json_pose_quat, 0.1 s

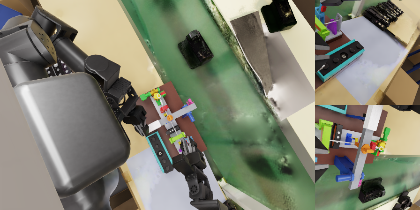R 293 -135 199, 30 72 -63, 91 -3 40, 18. L 158 -18 210, 3 -72 -69, -70 48 -53, 8. Camera 192 -67 973, 8 16 -98, 88 -48 0
{"right": {"position": [0.293, -0.135, 0.199], "rotation": [0.133, -0.588, -0.685, -0.410], "gripper": 0.018}, "left": {"position": [0.158, -0.018, 0.210], "rotation": [0.134, 0.351, -0.851, 0.367], "gripper": 0.008}}

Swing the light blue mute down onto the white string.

{"right": {"position": [0.275, -0.136, 0.189], "rotation": [0.117, -0.545, -0.688, -0.466], "gripper": 0.017}, "left": {"gripper": 0.007}}
